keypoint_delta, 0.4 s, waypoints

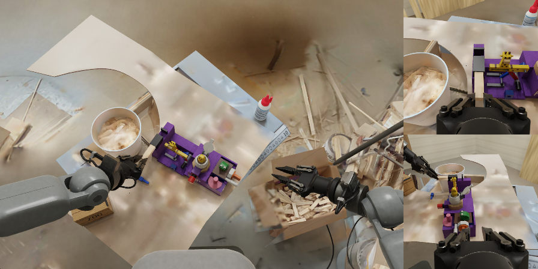R 236 928 329, -70 54 46, 55 0 83, 25. L -183 1005 405, 32 73 60, 87 3 -49, 16. Camera 1113, 1 90 44, 100 -1 0

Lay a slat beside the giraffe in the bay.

R500500500502500504497500496 L502495505509498496491497506
